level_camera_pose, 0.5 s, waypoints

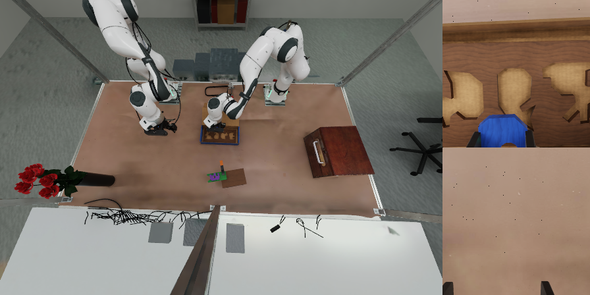R -375 823 388, 0 100 0, -100 0 3, 75. L -47 970 475, 0 100 0, -100 0 7, 39. Camera 1063, -1 95 31, 100 1 0
R406706347500600500400500503075 L488742369500600500400500507039

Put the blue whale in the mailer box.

R406706347500600501400500503074 L485752361500600501401500510000
